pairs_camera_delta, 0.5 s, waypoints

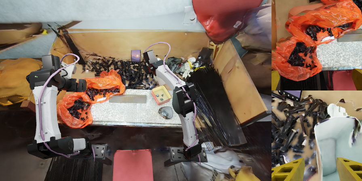R 112 -162 1021, 7 -17 98, 91 -40 -13, 42. L -319 -23 745, 4 8 100, 100 3 -4, 94. Camera 936, -1 -52 -85

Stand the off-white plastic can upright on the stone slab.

R: position x=+8 y=+13 z=+23 rotation rx=-2.6 ry=-0.1 rz=-0.1 grip=-1
